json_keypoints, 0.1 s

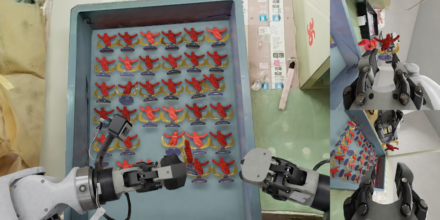R 331 -77 266, 30 94 -14, 29 5 96, 47. L 330 35 267, 20 -98 -6, 1 -6 100, 30. Camera 290 -6 897, 23 10 -97, 1 -99 -11
{"right": {"points": [294.5, -190.4, 282.5, 321.1, -78.8, 234.1, 340.2, -75.6, 297.9]}, "left": {"points": [305.5, 152.4, 274.7, 330.0, 33.6, 292.4, 329.6, 36.6, 242.6]}}

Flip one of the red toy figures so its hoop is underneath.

{"right": {"points": [287.6, -168.1, 272.8, 313.1, -52.1, 235.6, 318.2, -50.9, 301.2]}, "left": {"points": [302.6, 147.8, 269.2, 326.7, 30.0, 290.6, 326.5, 30.4, 245.3]}}
